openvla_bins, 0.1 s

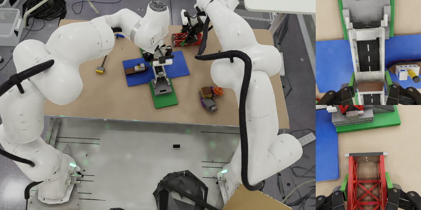R 123 -354 1325, -66 41 63, -14 -89 43, 57. L -6 -210 1201, -2 45 89, -97 20 -12, 49. Camera 1051, 2 -44 -90

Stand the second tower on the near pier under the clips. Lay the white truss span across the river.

128 128 128 128 128 128 51 131 127 130 129 125 122 29
